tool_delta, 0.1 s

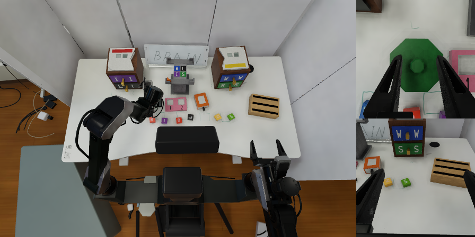R 335 746 145, -4 11 99, 100 2 4, 98. L -135 903 411, -1 76 65, 100 -1 4, 45. Camera 983, 0 95 32, 100 0 0

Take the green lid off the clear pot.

L493500505501499501499
